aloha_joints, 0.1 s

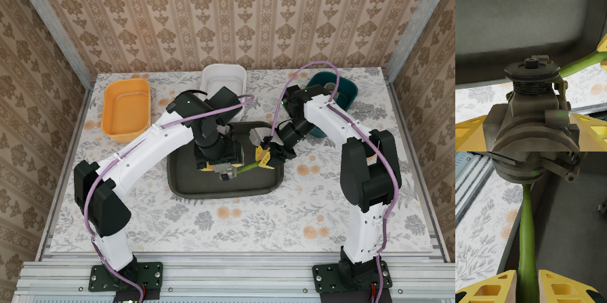R joints 16 112 91 -77 -49 -93, 282 -72 149, -35 68 -64, 93 36 -12, 16. L joints -47 104 104 -80 9 -46, 247 28 198, 0 -23 -97, 2 -97 23, 59. Camera -154 -19 956, 50 4 -86, 1 -100 -5
[-0.825, 1.822, 1.817, -1.399, 0.156, -0.808, 0.63, 0.275, 1.962, 1.581, -1.339, -0.861, -1.616, 0.17]

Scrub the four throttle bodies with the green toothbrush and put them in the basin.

[-0.812, 1.792, 1.806, -1.415, 0.136, -0.800, 0.19, 0.273, 1.921, 1.464, -1.162, -0.869, -1.401, 0.00]
